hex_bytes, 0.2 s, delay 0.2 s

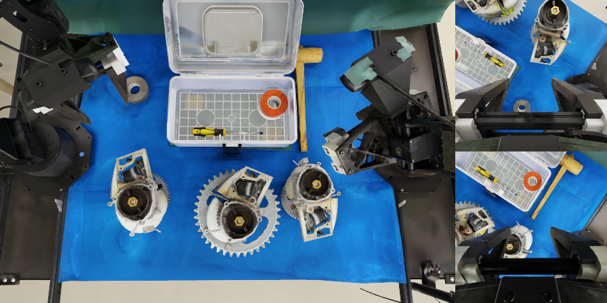R 196 476 141, -20 90 38, 84 -4 54, 62. L -209 477 178, 22 90 -37, -86 1 -51, 62. Camera 784, 0 98 21, 100 0 0

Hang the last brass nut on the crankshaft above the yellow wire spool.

81285880782A7EB82001080080080080080080000C
